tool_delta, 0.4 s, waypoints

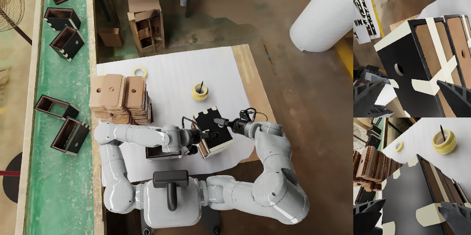R 229 926 289, -60 67 44, 76 65 5, 79. L 155 929 227, 69 69 24, -72 69 10, 78. Camera 1278, 0 95 32, 100 0 0

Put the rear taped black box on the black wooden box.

R495503504502498501500 L501502502502499500499
